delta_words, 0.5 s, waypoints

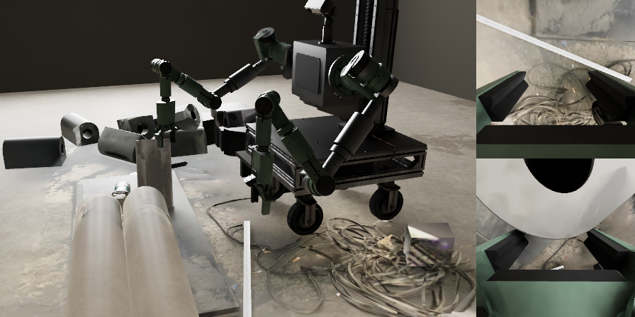R -307 641 1921, -2 100 -4, 48 4 88, 75. L 68 653 1331, -3 100 0, -34 -1 94, 75. Camera 956, 0 34 94, 100 0 0

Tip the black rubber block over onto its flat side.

R left 5 down 1 away 28 tipright 1
